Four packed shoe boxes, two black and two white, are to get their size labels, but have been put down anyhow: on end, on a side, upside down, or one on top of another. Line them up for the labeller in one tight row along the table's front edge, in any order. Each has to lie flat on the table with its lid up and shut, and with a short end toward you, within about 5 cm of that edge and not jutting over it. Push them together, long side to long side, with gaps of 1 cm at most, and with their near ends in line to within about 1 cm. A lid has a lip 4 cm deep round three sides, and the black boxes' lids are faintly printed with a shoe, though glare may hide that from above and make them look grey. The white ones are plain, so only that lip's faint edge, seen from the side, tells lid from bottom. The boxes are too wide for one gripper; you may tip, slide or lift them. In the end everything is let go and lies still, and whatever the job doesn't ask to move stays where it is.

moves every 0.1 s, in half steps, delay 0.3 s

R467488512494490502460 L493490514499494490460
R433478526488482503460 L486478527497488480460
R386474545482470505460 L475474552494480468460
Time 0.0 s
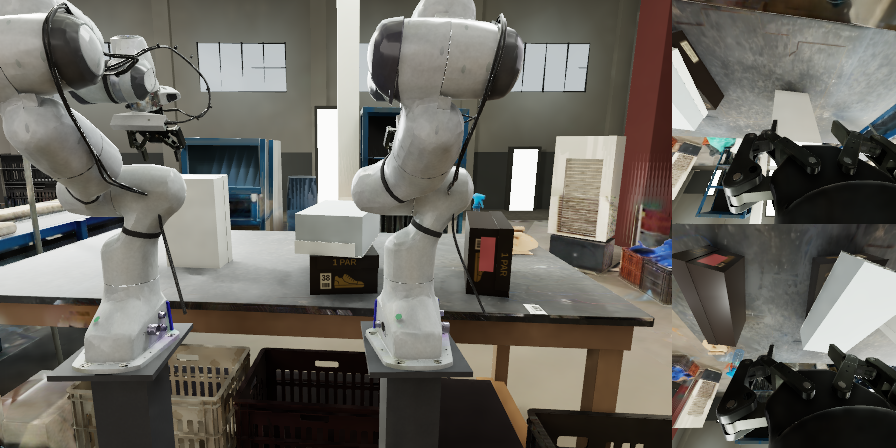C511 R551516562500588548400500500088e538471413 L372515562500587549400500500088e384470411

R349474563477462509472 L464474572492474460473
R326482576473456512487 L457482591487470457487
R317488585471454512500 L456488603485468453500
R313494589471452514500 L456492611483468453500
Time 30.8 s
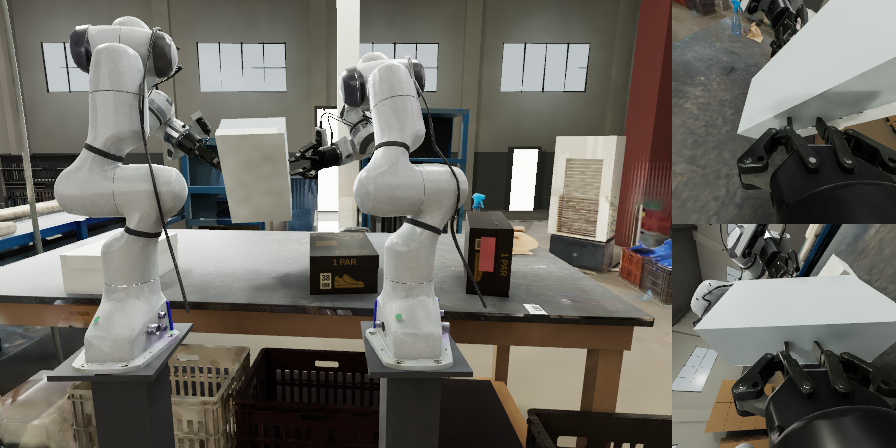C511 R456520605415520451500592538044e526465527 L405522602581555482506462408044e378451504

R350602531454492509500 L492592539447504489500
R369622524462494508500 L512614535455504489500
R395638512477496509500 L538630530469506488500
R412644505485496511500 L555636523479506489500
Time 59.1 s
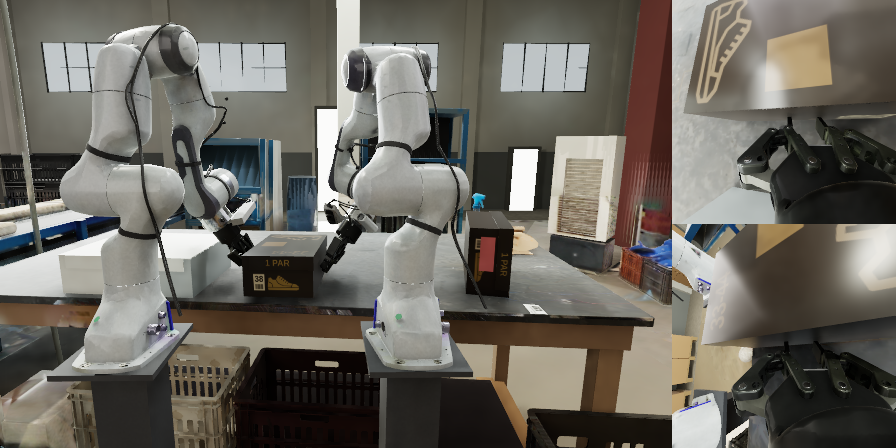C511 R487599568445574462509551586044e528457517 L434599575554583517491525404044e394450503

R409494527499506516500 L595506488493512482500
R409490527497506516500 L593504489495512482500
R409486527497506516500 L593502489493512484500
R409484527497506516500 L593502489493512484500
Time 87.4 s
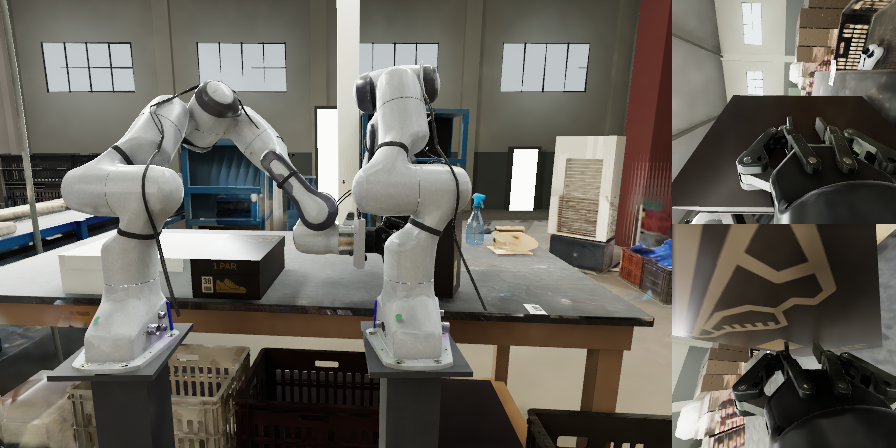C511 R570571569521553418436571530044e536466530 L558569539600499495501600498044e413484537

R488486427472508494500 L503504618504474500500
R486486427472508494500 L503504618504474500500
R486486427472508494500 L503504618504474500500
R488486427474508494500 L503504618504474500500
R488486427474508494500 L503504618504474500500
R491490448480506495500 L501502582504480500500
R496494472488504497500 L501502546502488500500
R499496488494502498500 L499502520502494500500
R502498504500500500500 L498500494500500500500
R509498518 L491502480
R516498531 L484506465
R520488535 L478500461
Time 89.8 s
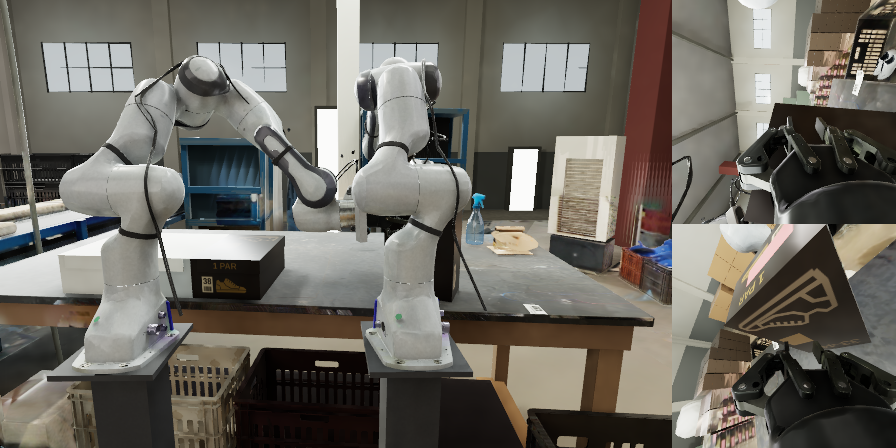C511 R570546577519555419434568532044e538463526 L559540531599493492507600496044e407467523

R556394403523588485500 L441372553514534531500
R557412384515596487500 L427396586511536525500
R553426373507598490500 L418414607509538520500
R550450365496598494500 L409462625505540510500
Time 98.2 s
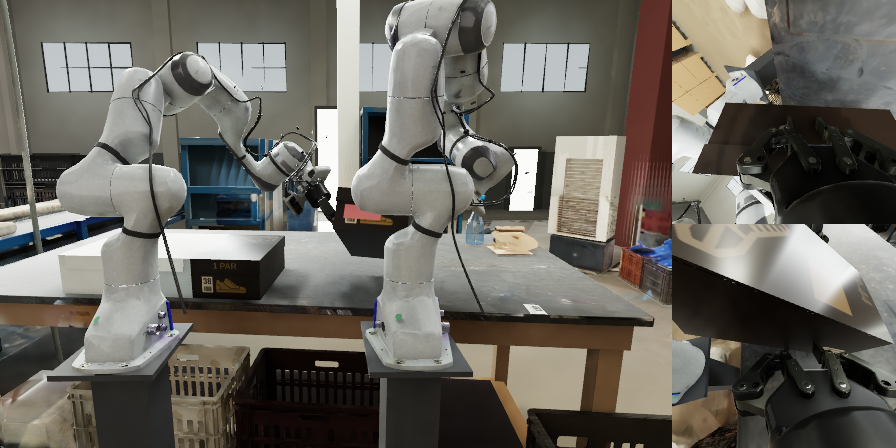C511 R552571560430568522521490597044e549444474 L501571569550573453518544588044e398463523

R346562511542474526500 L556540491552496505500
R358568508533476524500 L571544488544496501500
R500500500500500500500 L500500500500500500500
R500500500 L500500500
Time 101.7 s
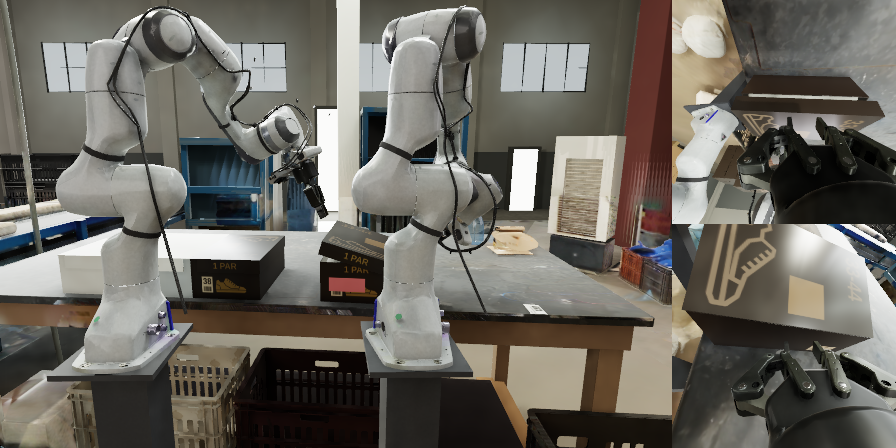C511 R547589564434568532514470594044e549447492 L493555569537593492514503599044e399447492

R505552518 L552606525
R505536516 L528610526
R505528514 L512596527
R503524514 L503582524
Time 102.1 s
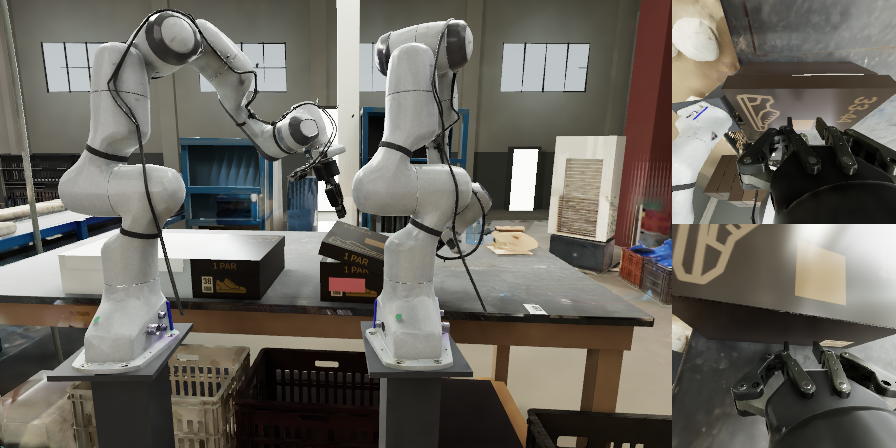C511 R546598565437572528513474596044e547449502 L505559567534594496514499599044e402449497

R503524514 L503568520
R503524514 L501560516504496502500
R503526510 L501554514504496502500
R502524504 L499552512504496504500
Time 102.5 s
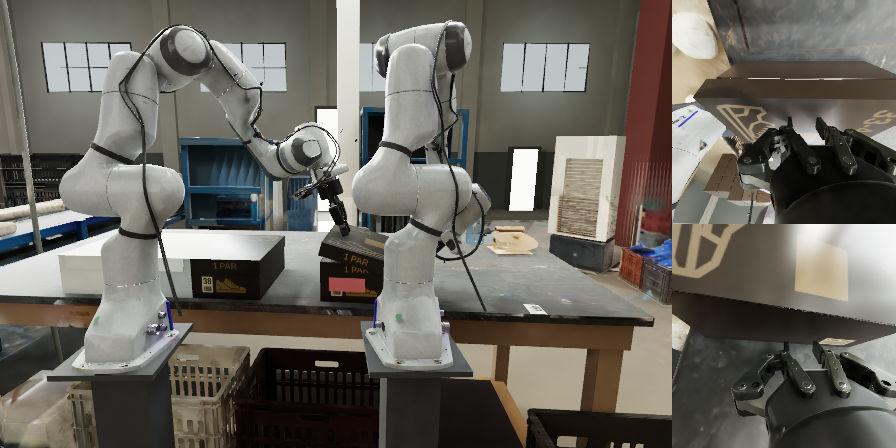C511 R546599566437573528513474596044e546450503 L507572569535594493514502599044e404454508

R502518500 L497552512506498504500
R502510498 L497550510506498504500
L499540510504498504500
R500492500 L496532508504496504500
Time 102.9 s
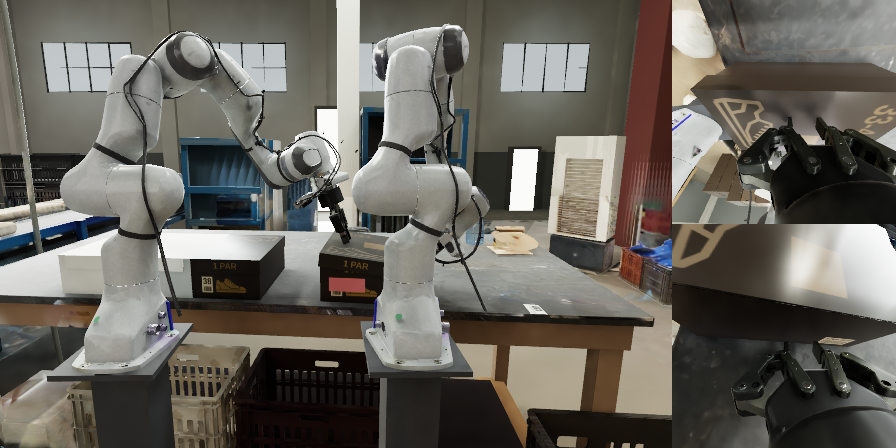C511 R546601568438573529512473596044e546451506 L508577569535593493514502599044e405457512

R498488500 L497524510504496504500
R498488500 L497518510506496504500
R496490500 L497518510506498504500
R496490500 L497518510506498504500
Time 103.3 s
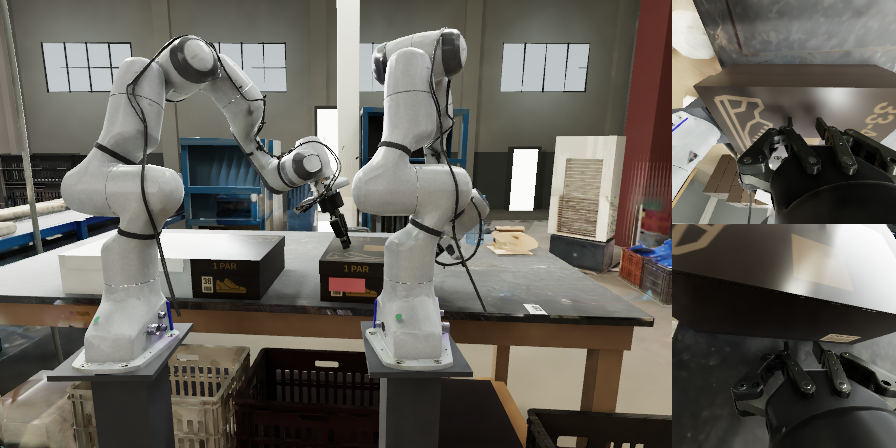C511 R547603567438574528512474596044e546452509 L508581569535593493514502599044e405458514

R496490500 L496516508
R496490500 L496514504
R498492500 L494514504
R498492500 L494514502
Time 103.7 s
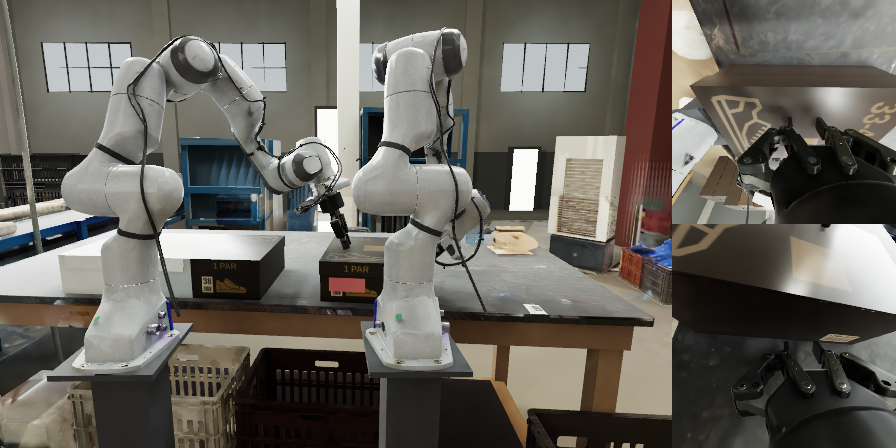C511 R547603567438573528513474596044e546452509 L508581570534594495513501599044e406458514

R498494498 L494514502
R498496496 L494514502
R498498494 L494514502
R498500492 L494514502
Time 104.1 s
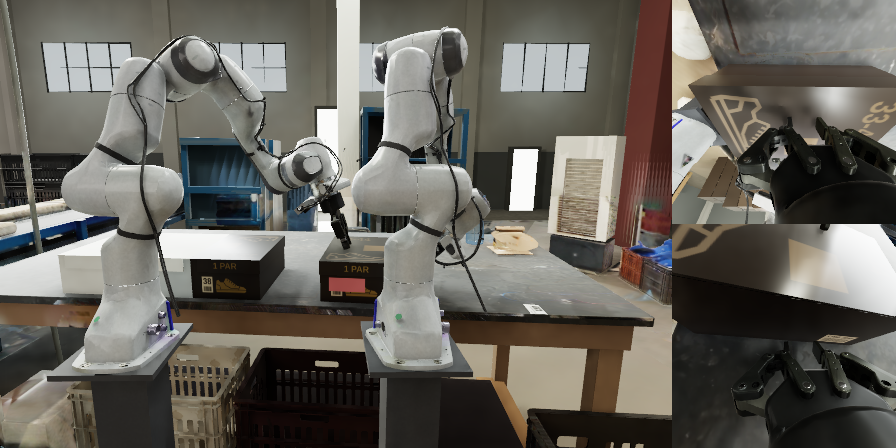C511 R547602568438573529513473595044e546452508 L508581570534594496513500599044e406458514

R500502494 L494514502
R500502496 L494514502
L494514502
L494514502
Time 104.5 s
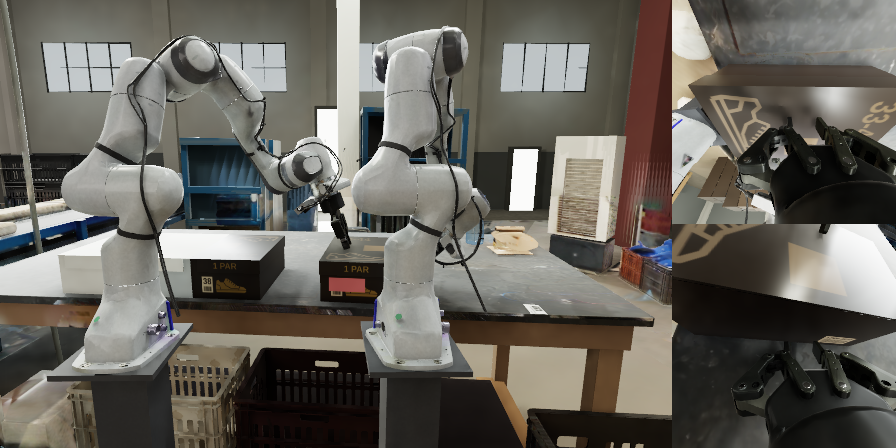C511 R546602568438573529513473595044e546451508 L508581570534594496513500599044e406458514

L494514502
R498502500 L494490502
R494502500 L494466502
R490502501 L494442502
R486502501 L494420502
R476502501498500498500 L488420497
R466500504 L482428493
R448500507 L469438490
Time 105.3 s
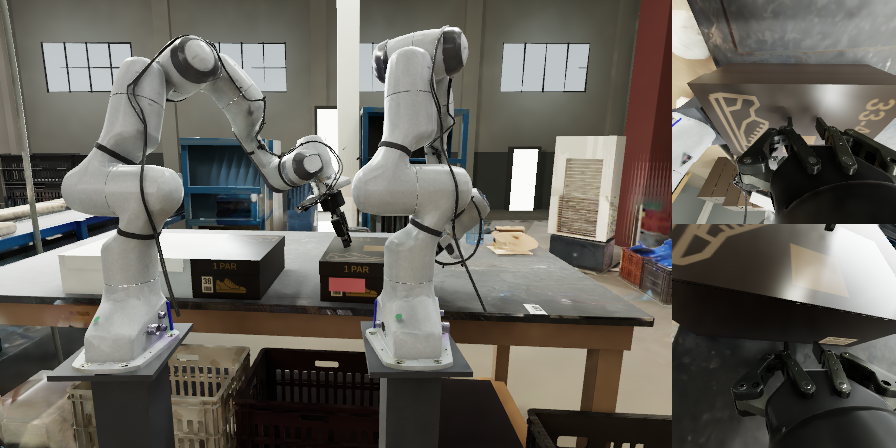C511 R546602567437573529512473596044e546451507 L508579571534594496513499599044e406458513

R432500510 L459444490
R410500511498500500500 L449444489
R392500510 L439440489
R384500509 L435454486
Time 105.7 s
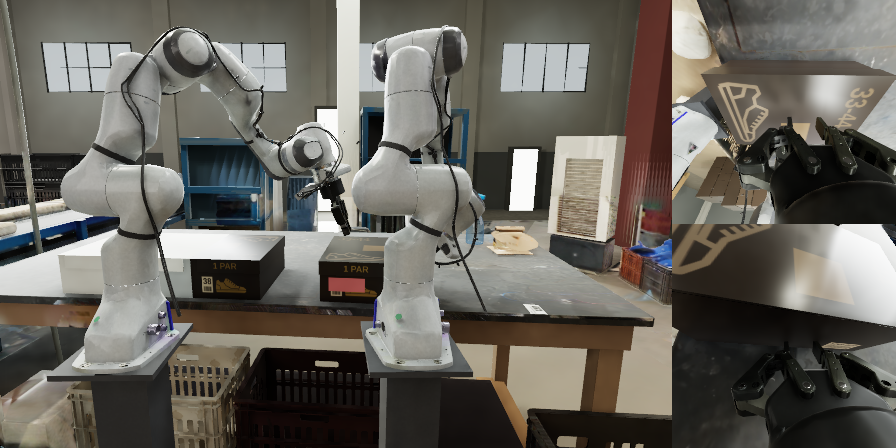C511 R542602567438573528512473596044e545451507 L508570572534594497512499599044e404454508

R382500507 L431466486
R384500507 L433482484
R384498507498498502500 L433490484
R388498506 L437492484
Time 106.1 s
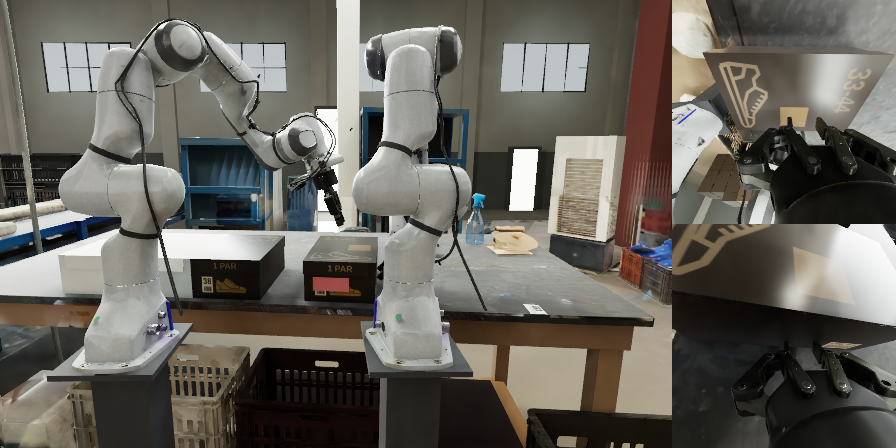C511 R529602569438573528511473596044e541450506 L502563573534594497511500599044e402451502

R390500506 L439492483
R406500505 L447490485
R420500507 L453490485
R436500508 L461490484
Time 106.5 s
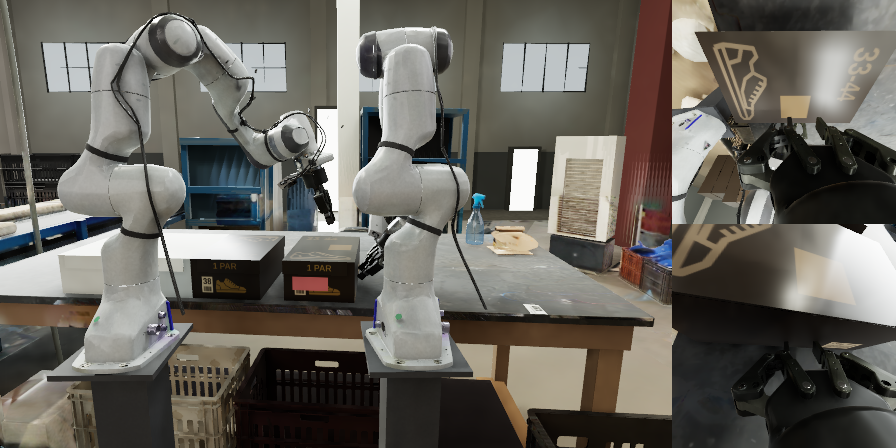C511 R513602570438573527509473596044e536450505 L494563574534594497511500599044e400449497

R447500511 L467490484
R451500511 L469490484
R451500513 L469490486
R457500513 L473490486
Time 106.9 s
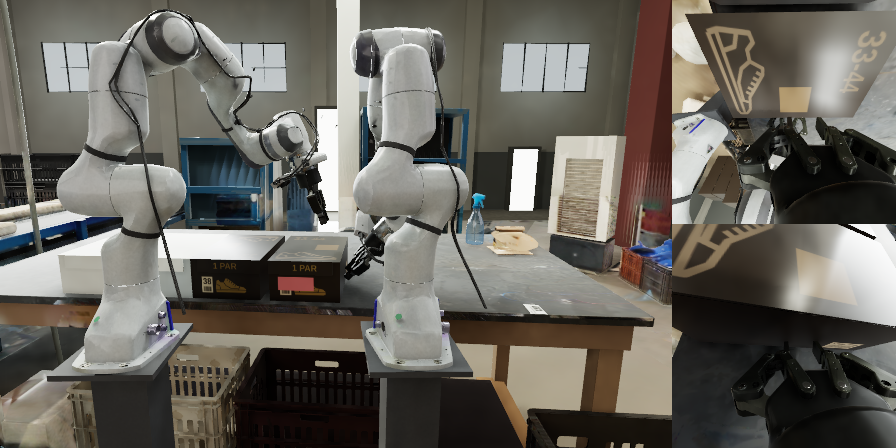C511 R505602570438574526509473596044e533450505 L490563574534594497511499599044e399448495

R465500510 L477490487
R471502510 L481492487
R475502509 L483492487
R477502509 L483492487
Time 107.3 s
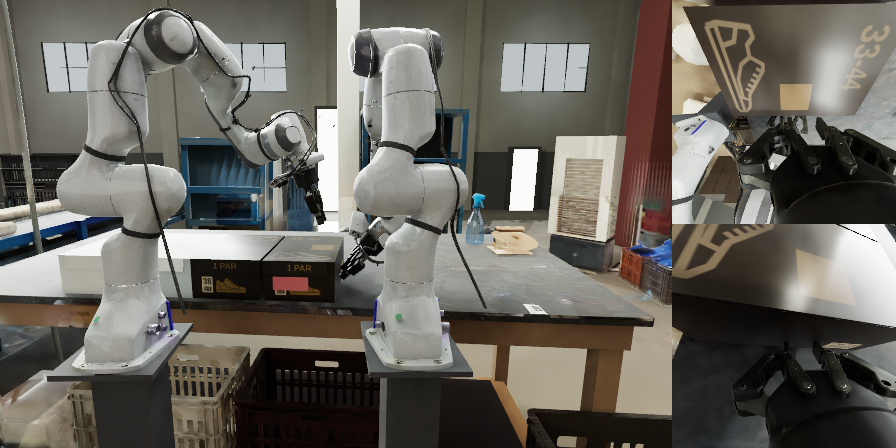C511 R502602570438574526509473596044e532450505 L488562574534594497511499599044e399448493

R477502509 L483492487
R478502509 L483492489
R484504507 L489492491
R486504505 L496494492
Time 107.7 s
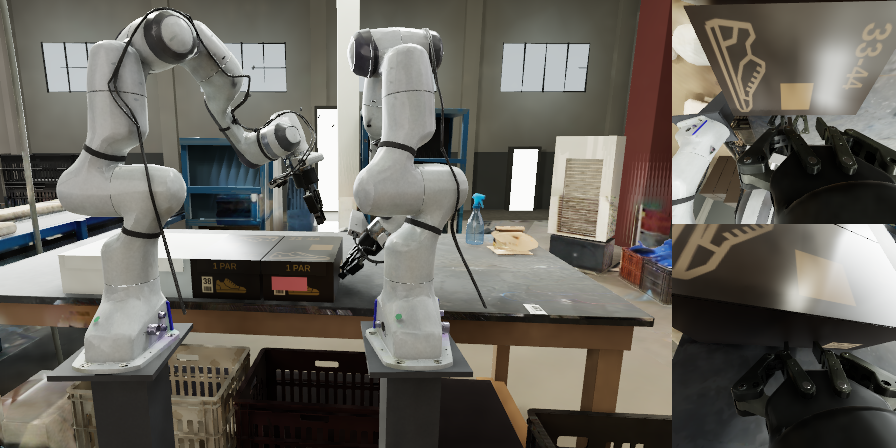C511 R501602570438573527509473596044e532450505 L487562573534594496512500599044e399447493

R486504505 L500498496
R486504505
R486504505 L502502502
R486504505 L504502504
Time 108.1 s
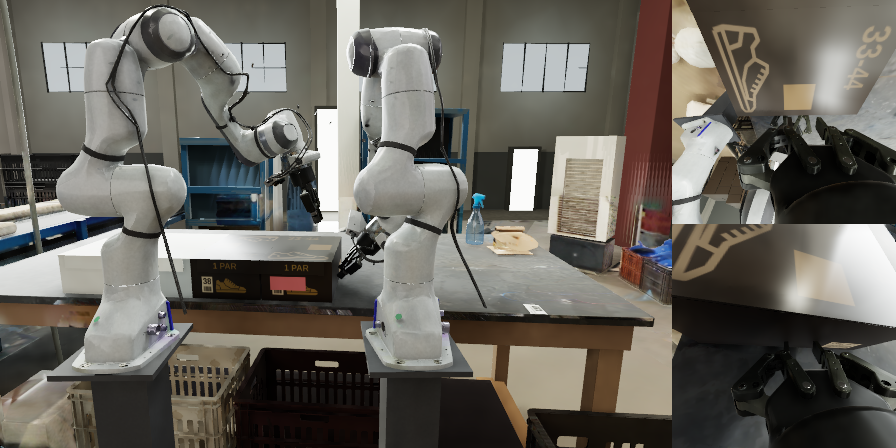C511 R500602571438574527510474596044e531450504 L485561572533594496513499599044e399447490

R486504505 L504502504
R486504505 L504502502
R486504505 L504502502
R486504505 L504502502
R486504505 L504502502
R486504505 L504502502
R486504505 L504502502
R486504505 L504502502
R486504505 L504502502
R486504505 L504502502
R486504505 L504500504
R486504505 L504498504
R486504505 L504498504
R486504505 L504498502
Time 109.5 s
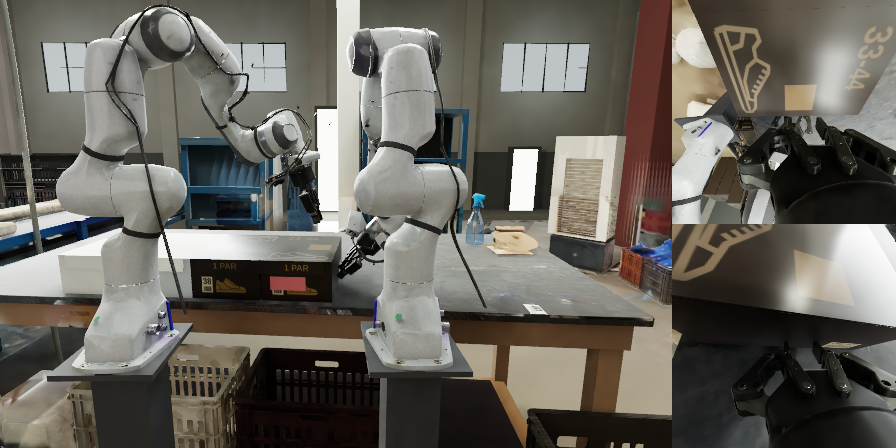C511 R500602571438574527510474596044e531450504 L485562571533594496513500599044e399447490

R486504505
R486504505
R486504505
R504502500
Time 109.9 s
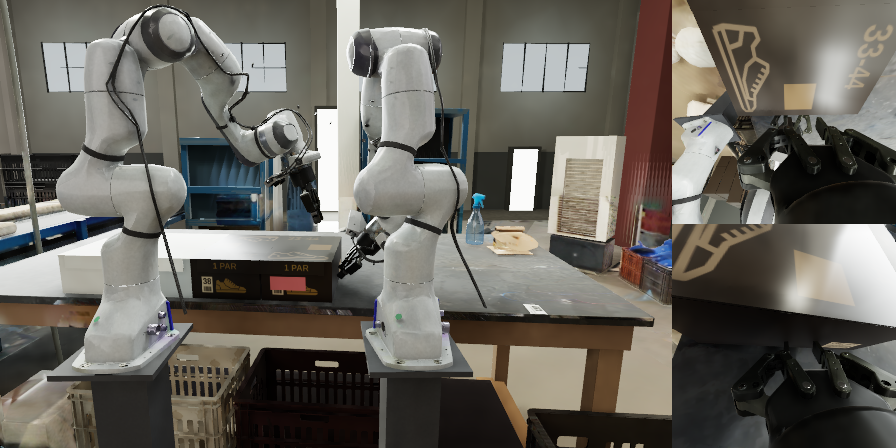C511 R500602571438574527510474596044e532450504 L486561572534594496513500599044e399447490

R522502497498500500500
R534502494
R548502493
R550488493
R548474491
R537456490
R529442488
R527426484
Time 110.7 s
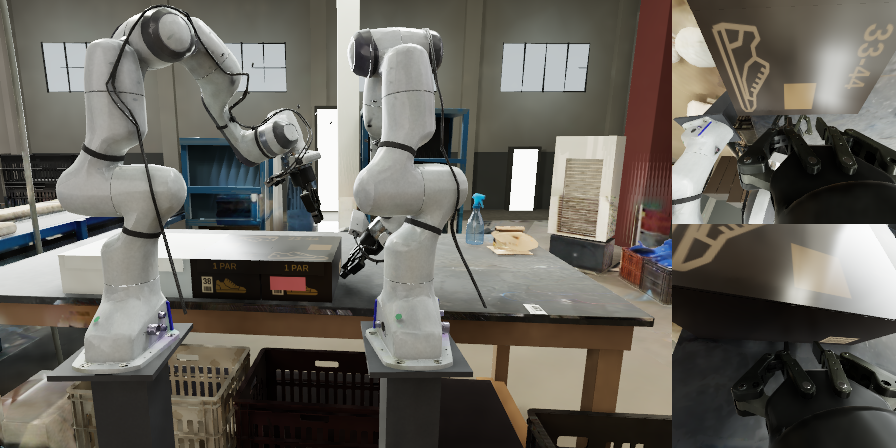C511 R503602571439574527510474596044e532450504 L486561572534594496513500599044e399447490

R527416482
R527400480
R529388480
R529368480
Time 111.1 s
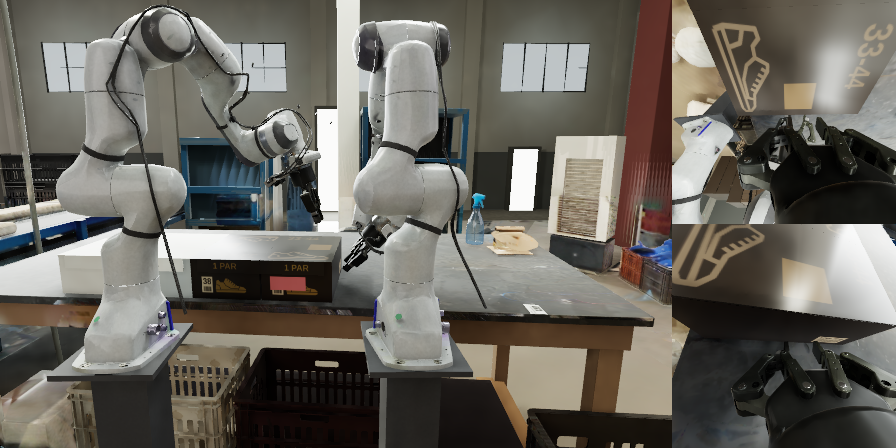C511 R505595572438574526510475596044e535447497 L486561572534594496513500599044e399447490

R529352480
R527388478
R521430475
R516476471
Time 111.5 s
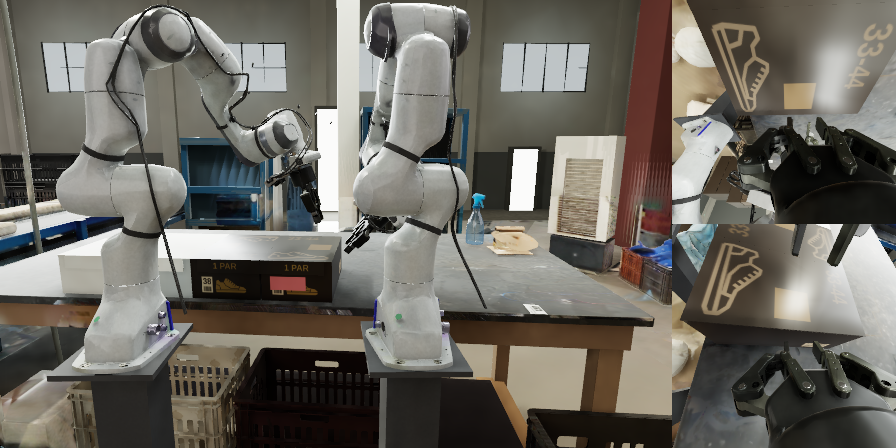C511 R506579573438575525510476597044e541444480 L486561572534594496513500599044e399447490

R516506473
R517516479496494496500
R517514485496494496500
R513510489
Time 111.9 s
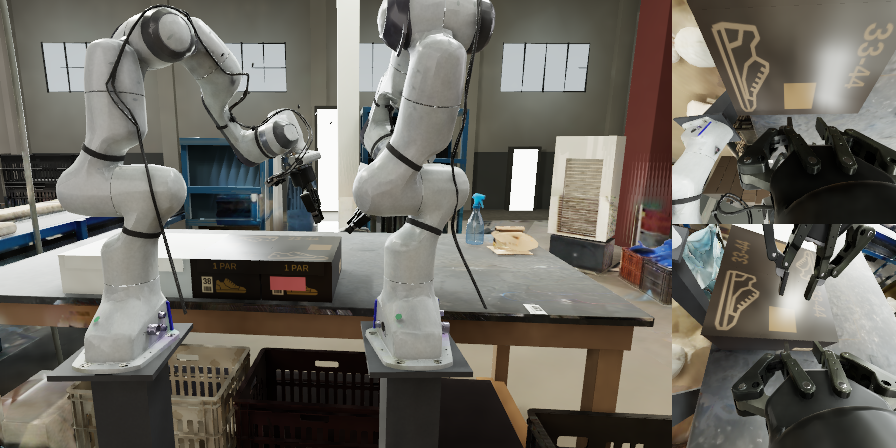C511 R507566572437572529512473595044e545444464 L486561572534594496513500599044e399447490

R510506495
R504504498
hold
hold
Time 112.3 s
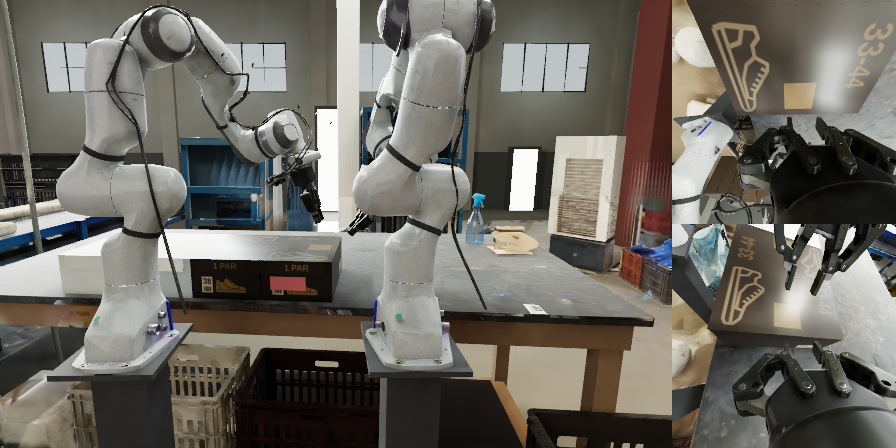C511 R509567570438574527510474596044e545445463 L486561572534594496513500599044e399447490

hold
hold
hold
hold
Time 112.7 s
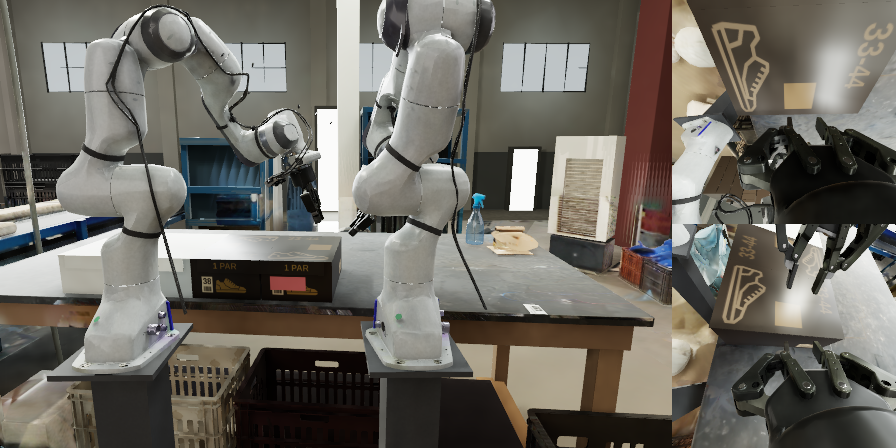C511 R509567570438574526509474596044e545445463 L486561572534594496513500599044e399447490

hold
hold
hold
hold
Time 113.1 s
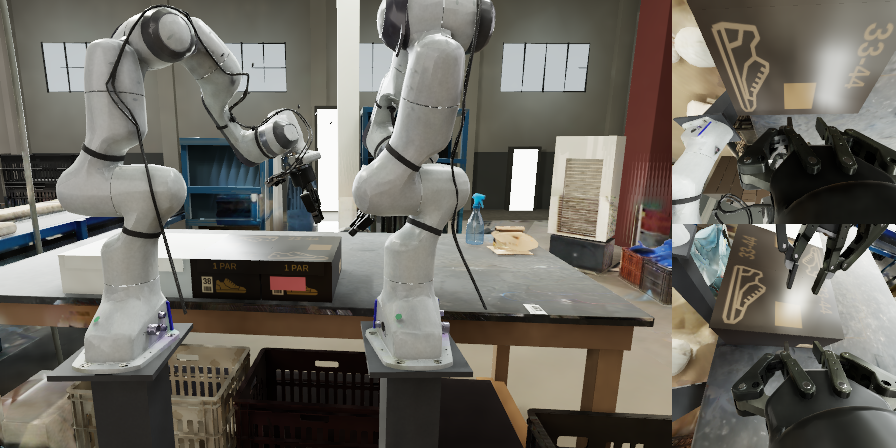C511 R509567570438574526509474596044e545445463 L486561572534594496513500599044e399447490

hold
hold
hold
hold
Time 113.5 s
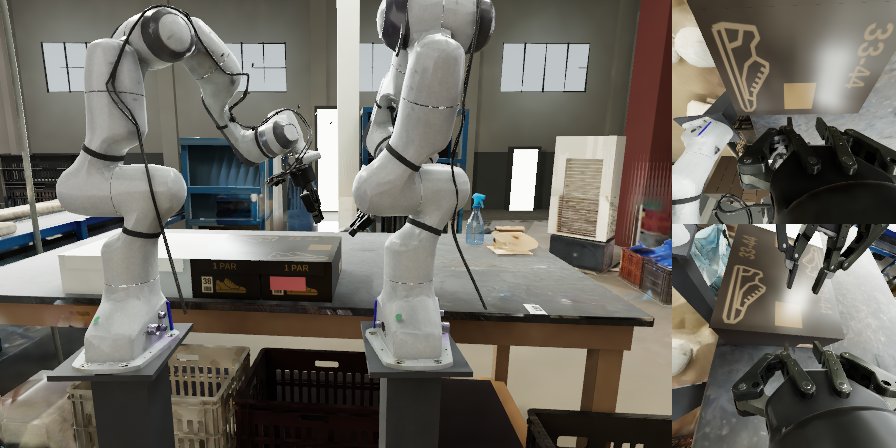C511 R509567569438574526509474596044e545445463 L486561572534594496513500599044e399447490

hold
hold
hold
hold
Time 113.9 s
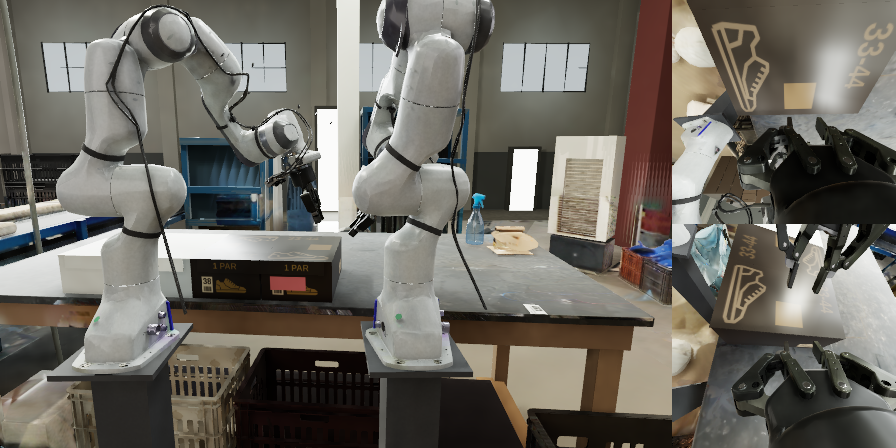C511 R509568569438574526509474596044e545444463 L486561572534594496513500599044e399447490

done
